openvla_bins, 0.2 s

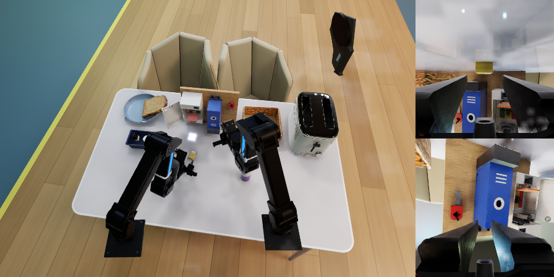R 85 -46 1118, -26 -61 75, -95 32 -8, 19. L -98 108 1204, 40 -40 83, -90 -36 26, 47. Camera 1101, -3 -53 -84

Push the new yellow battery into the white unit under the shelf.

128 128 128 128 128 128 60 133 124 138 128 128 128 146
